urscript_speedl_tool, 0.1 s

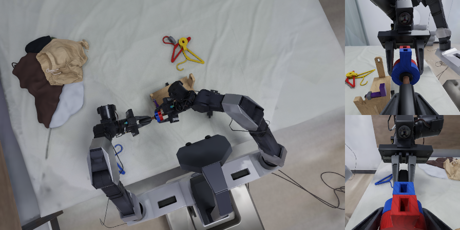R -60 1035 153, -75 61 -26, -32 0 95, 52. L -115 1041 134, 84 47 28, 31 0 -95, 20. Camera 1302, 0 99 15, 100 0 0

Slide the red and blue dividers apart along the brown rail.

speedl(in_tool([-0.025, 0.010, -0.031, 0.00, 0.00, 0.00]), a=5) # right
rq_move(224) # right
speedl(in_tool([-0.003, 0.000, -0.003, 0.00, 0.00, 0.00]), a=5) # left
rq_move(255) # left
